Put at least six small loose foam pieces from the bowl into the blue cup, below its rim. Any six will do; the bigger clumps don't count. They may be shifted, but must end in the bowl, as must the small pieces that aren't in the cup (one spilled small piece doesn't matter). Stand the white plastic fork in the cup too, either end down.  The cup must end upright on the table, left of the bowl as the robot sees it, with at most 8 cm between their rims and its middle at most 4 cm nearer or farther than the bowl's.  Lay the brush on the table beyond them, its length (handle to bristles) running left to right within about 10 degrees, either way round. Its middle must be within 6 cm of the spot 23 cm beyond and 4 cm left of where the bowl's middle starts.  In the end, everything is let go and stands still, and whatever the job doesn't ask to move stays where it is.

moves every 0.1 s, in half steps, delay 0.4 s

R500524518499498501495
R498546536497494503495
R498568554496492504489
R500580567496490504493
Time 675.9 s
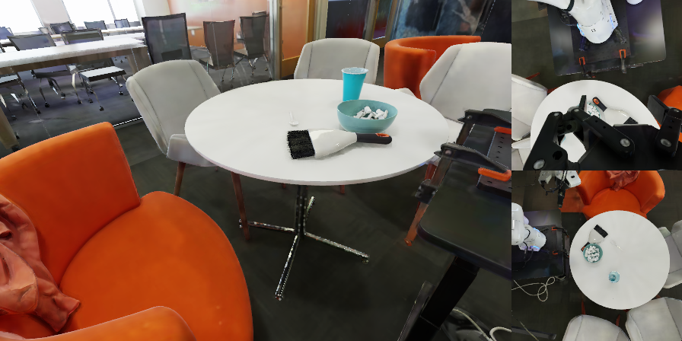C534 R567463366538592491425525439089e645393317

R503582572496488504495
R504564559497490503500
R504562559497490503493
R502562561499490504493
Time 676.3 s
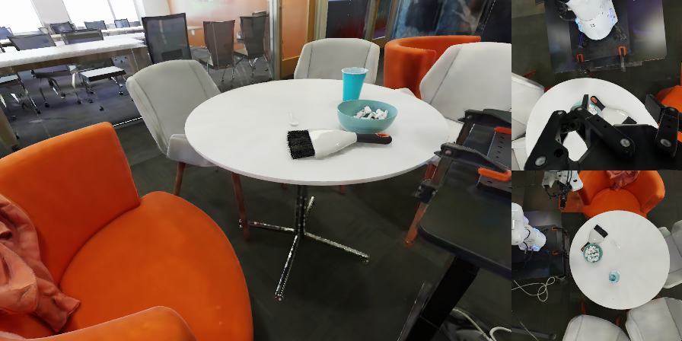C534 R566469370537593491426523437080e644393318

R501570568499488504492
R504558556499490504500
R504560559497490503493
R503564564497490503493
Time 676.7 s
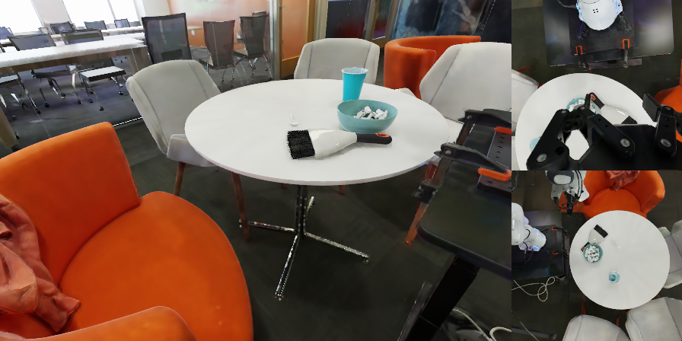C534 R566480377535593489428520434074e641392322

R503570569499488504494
R504560559499490501500
R504562559497490503493
R501564562499488504493
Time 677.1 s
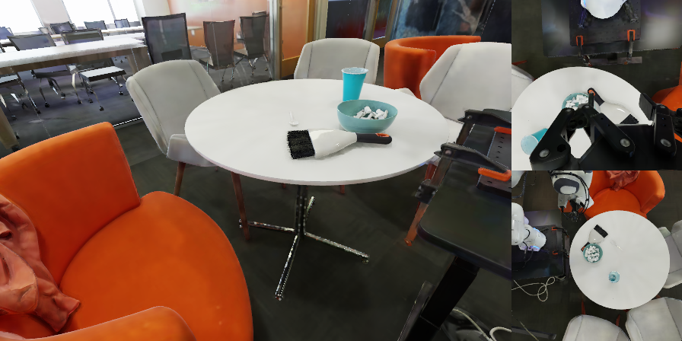C534 R565489385534593489430517431066e637391326

R501572568499488504494
R504558556500490503500
R504562559497490503493
R501564562497488503493
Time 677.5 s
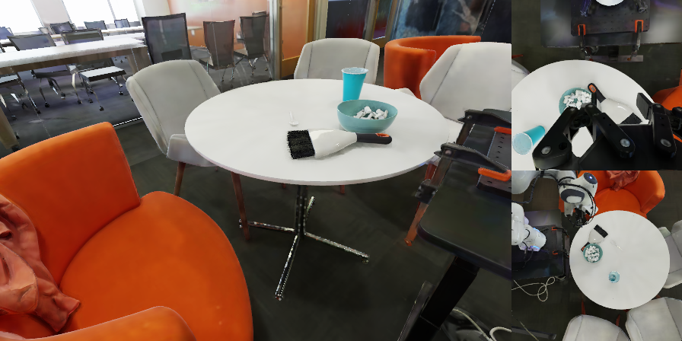C534 R565499392532594488432514428059e633391332

R502572571499488504494
R501558559497490503500
R500560564497490503493
R497562567497488503493
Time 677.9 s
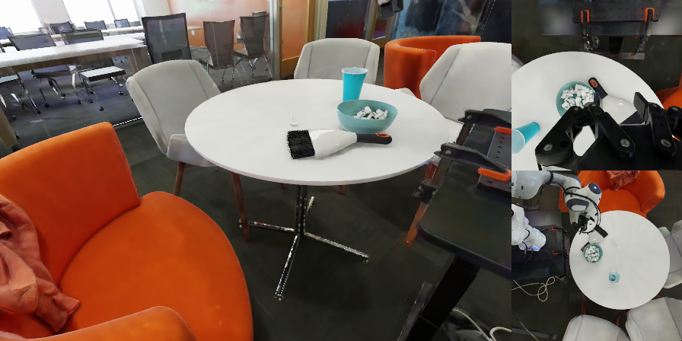C534 R565508399531594488435511425052e628392338

R495568575499488504494
R496556565499490501500
R496560568499490501493
R494564570497488503493
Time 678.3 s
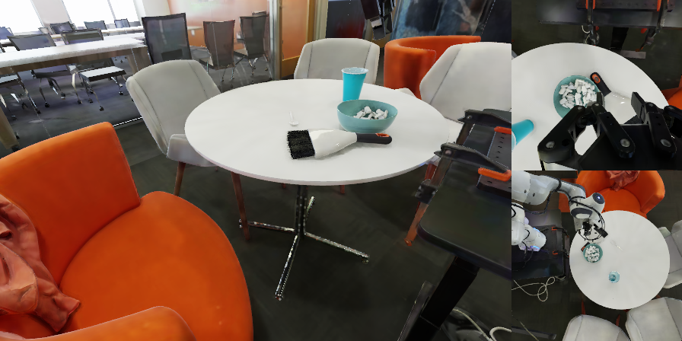C534 R566517405530595487437509422048e623393344

R493570577499486504494
R497558567499490504500
R498562565497490503492
R500568567497488503492
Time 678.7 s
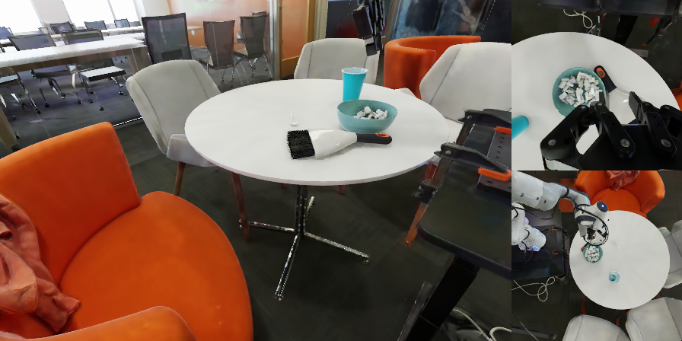C534 R565528413528595486441506420038e617396353

R499576571497486503494
R500564561499488501500
R502568558499490501500
R504568556500492503500
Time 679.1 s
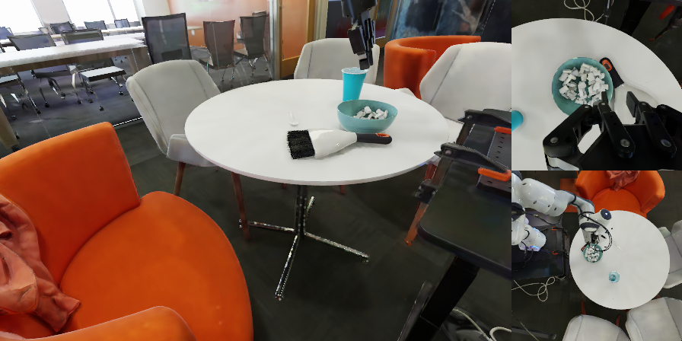C534 R565537420527595485444503417030e612400361

R505564552501494501500
R506560551
R504548544
R504538538501494501500
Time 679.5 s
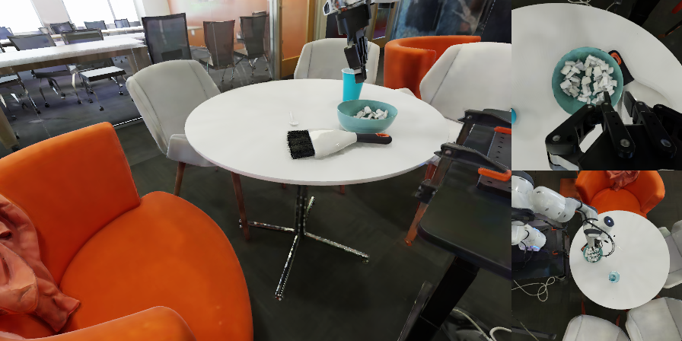C534 R566548426526595484447500415027e608405369

R502530534501494501500
R503524532501494501500
R503522530
R505520528
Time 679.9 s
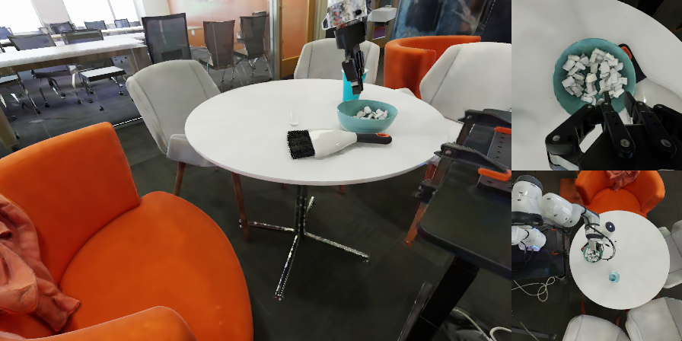C534 R567556430526595484448499415027e605410375

R506520527
R506520527
R504516525
R503510524
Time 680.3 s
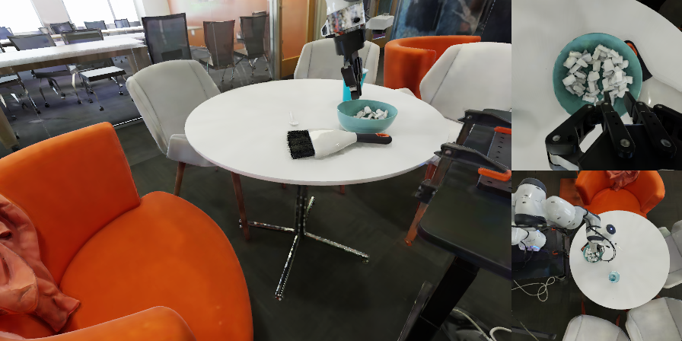C534 R567560432525595483448499414027e604412377

R501506523
R503502521504496501500
R503500521504496501500
R504500520
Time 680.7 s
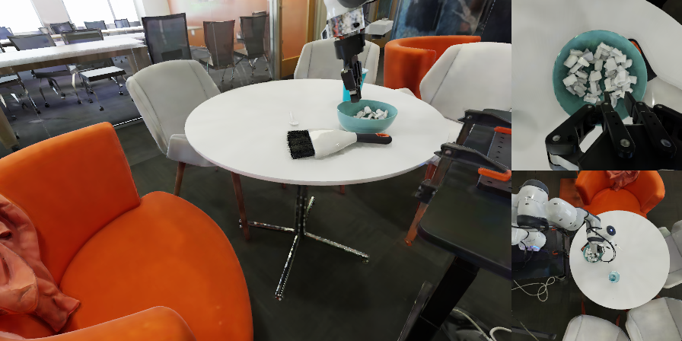C534 R567563433525595483449498414027e603414379

R505500518
R505500518
R505500518
R504500514
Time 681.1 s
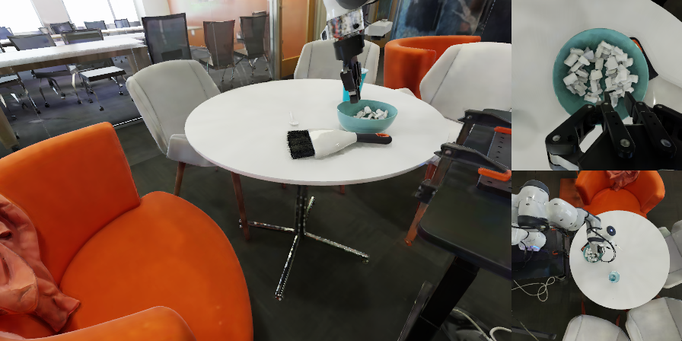C534 R567563433525595483449499414027e603414379

R502500510
R499500504
R497502503
hold
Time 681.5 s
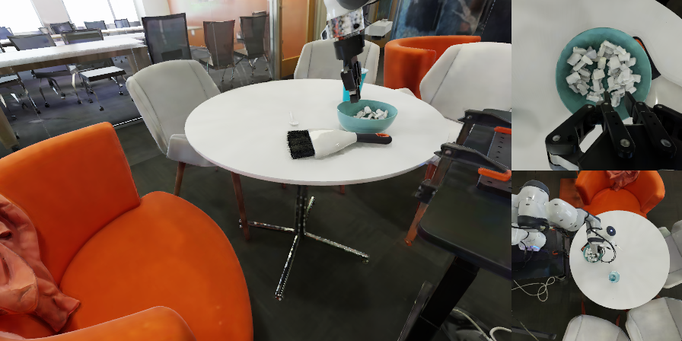C534 R568563434525596485449499414027e603415379

hold
hold
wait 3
R509518505
R516534512
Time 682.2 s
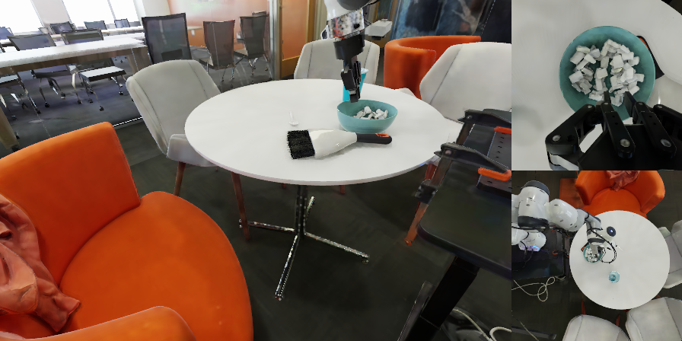C534 R568563435525596485450500413027e603415380

R524544516
R524540516
R519538512
R512530508
R509526505
R507522504
R507520504
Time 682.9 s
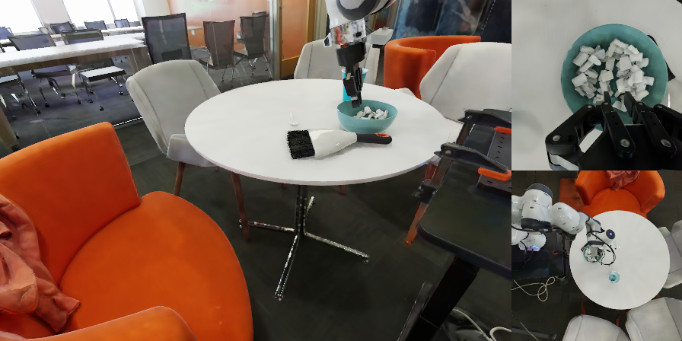C534 R571569437525596485450500413027e602418382

R507518504
R507518504
R507516504
R507510504
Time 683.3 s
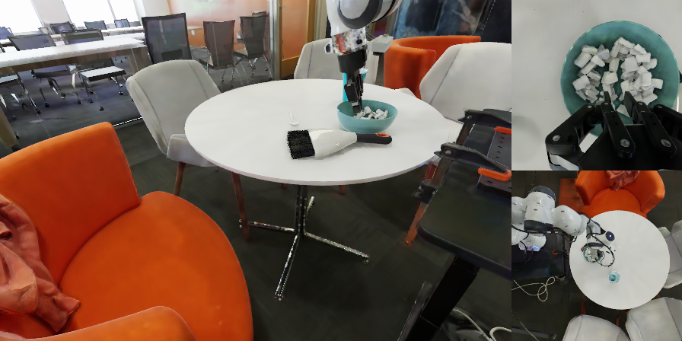C534 R572572437525596485450500413027e602420384

R506506502
R503502503
hold
R503498503
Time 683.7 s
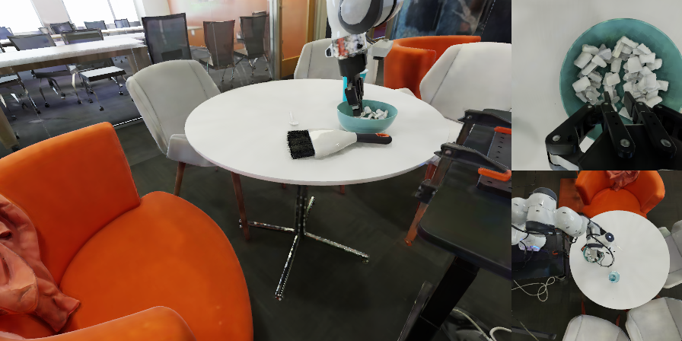C534 R573575438525596485450500413027e601422386

hold
hold
hold
hold
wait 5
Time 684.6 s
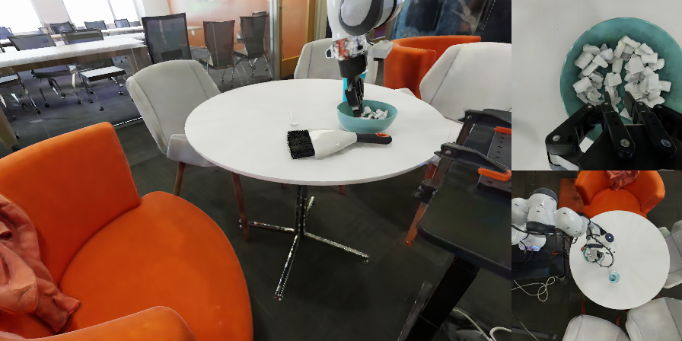C534 R573576438525596485450500413027e601422386

hold
R501508499
R505518497
R507526495
R510534495
R508528494
R507526495
R507522495
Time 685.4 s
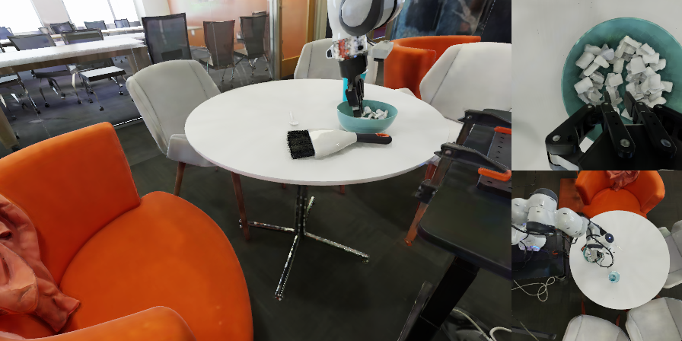C534 R573576438525596485450500413027e601422386

R505520497
R505522497
R505522497
R507524495
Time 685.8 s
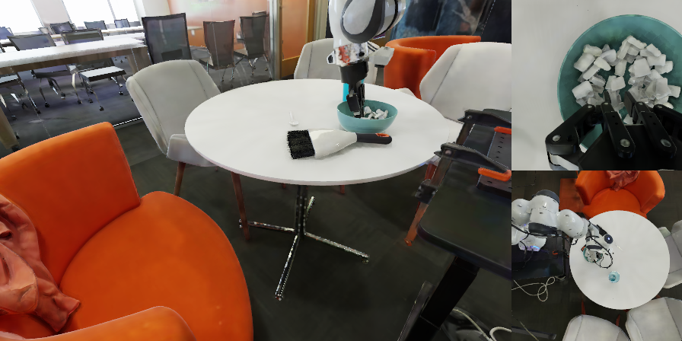C534 R575580437525596485450500413027e601424388

R504520496
R503514497
R500510497
R500508497
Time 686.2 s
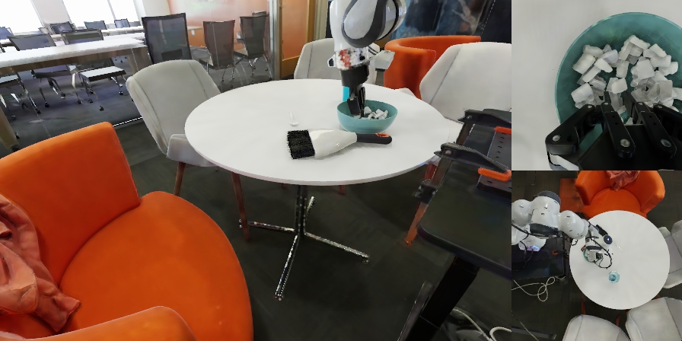C534 R575583437525596485451500413027e600426389

R500508497
R500508497
R500508497
R500508497
R500506497
R500506497
R500506497
R500506497
R500506497
R500506497
R500504497
R500504497
R500504497
R500504497
R500504497
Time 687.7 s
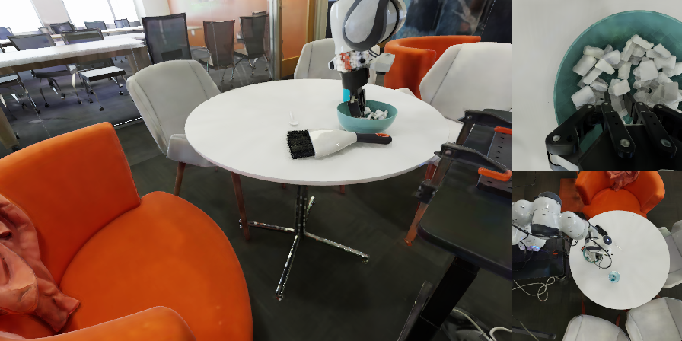C534 R576584437525596486451500413027e600427389

R500504497
R500506497
R500506497
R500506497500502500473
R500506497500502500473
R500506497499502499475
R500506500500500500482
R500506500500500500482
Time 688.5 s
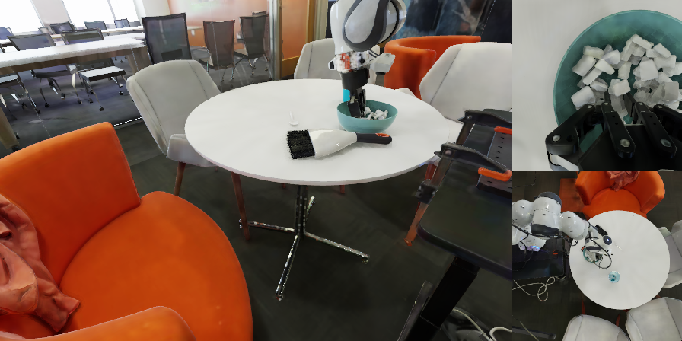C534 R576585437525596486450500413026e600427389

R501506499500500500483
R501506499
R501506499
R501506499
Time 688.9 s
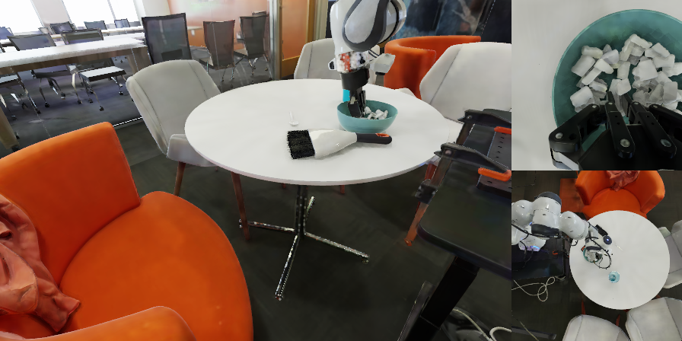C534 R576585437525596485450500414017e600427389

R501506499
R496486502
R490468505
R486444507
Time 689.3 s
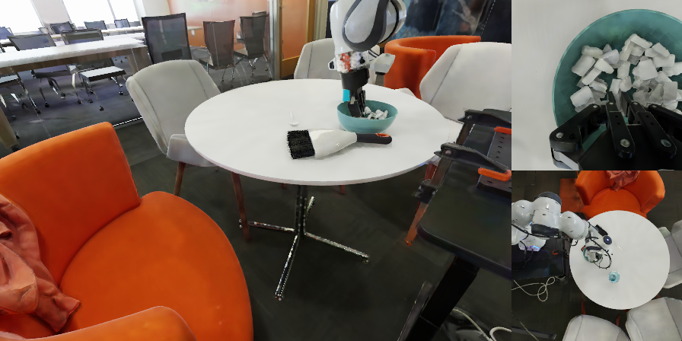C534 R576585437525596486450500414015e600427389

R483422507499500499488
R488384505499500499490
R493350502499500499490
R500338503504500511490
R507340501510500522490
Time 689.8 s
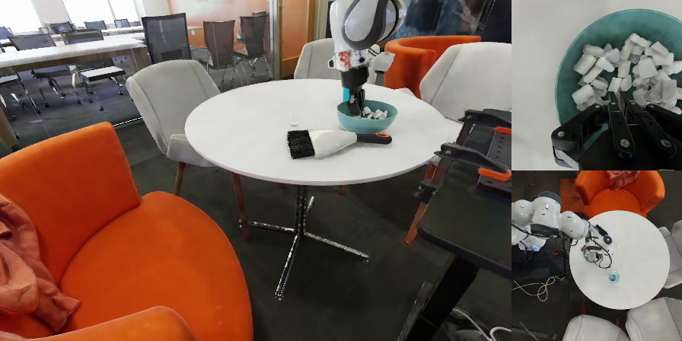C534 R575583438525596486450500414010e600426388

R518356495513500533490
R526370491515498540490
R528390487515498537490
R523406483513498533490
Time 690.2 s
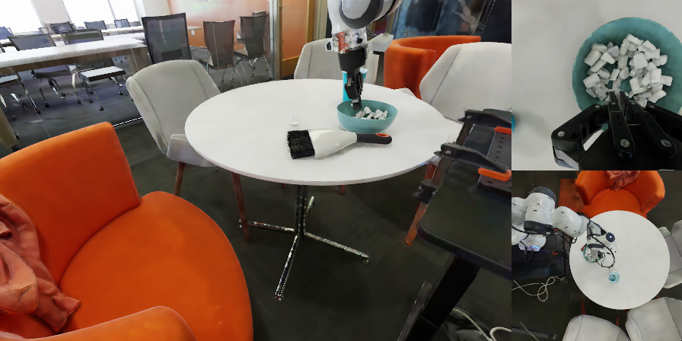C534 R573570442524596489449502414010e604419384

R514430478510496522490
R506450476505496512490
R500462476502496507490
R497468479500496506490
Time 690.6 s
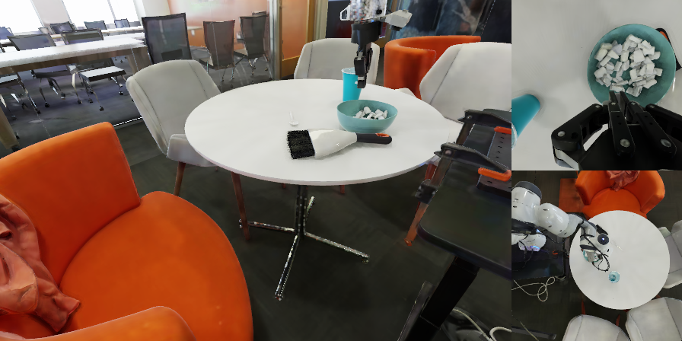C534 R575555445508600497448501414010e613408377

R498470485500496506490
R499470486500498506490
R501470487500498506490
R501470487500498506490
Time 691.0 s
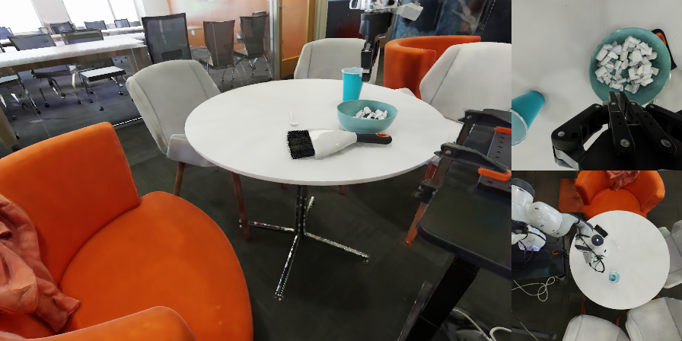C534 R576552444503600500448501414010e617405373

R501470487500498506490
R501470487500498506491
R502470486500498506491
R502472489
R502476491
R501482493
R501486493
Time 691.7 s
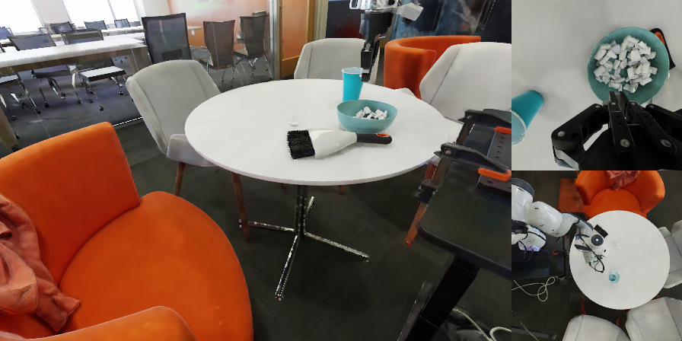C534 R576551444502600500448501414010e617404372

R500490494
R501490496
R500490497
R500488497
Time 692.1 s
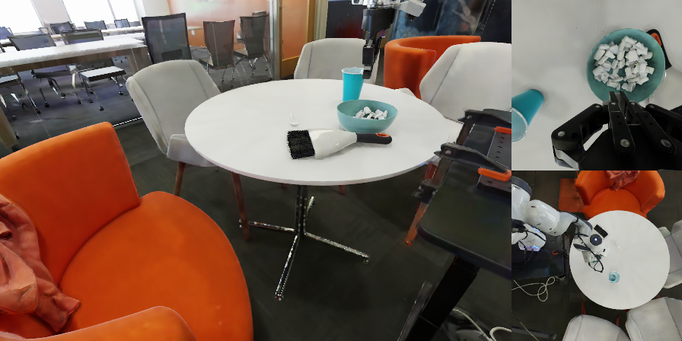C534 R576549443501600500449500414010e618403370

R500488497
R500488497
R500488497
R500488497
R500490497
R500492497
R501496499
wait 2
